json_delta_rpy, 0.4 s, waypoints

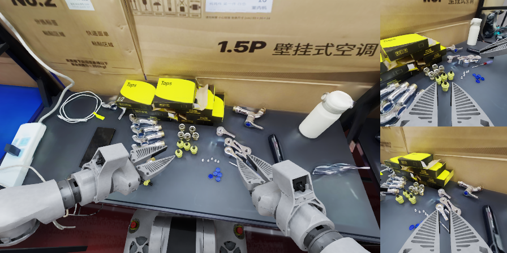R 553 -171 73, 77 28 -57, 35 -94 0, 24. L 566 56 64, 58 -64 -50, -74 -67 0, 32. Camera 353 -37 562, 53 5 -85, 5 -100 -2

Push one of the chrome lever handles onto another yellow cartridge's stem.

{"right": {"position": {"x": 1.4, "y": -0.2, "z": -5.2}, "grip": 0.21}, "left": {"position": {"x": 0.2, "y": -3.1, "z": -3.9}, "rotation": {"roll": -0.2, "pitch": 0.2, "yaw": 0.1}, "grip": 0.27}}
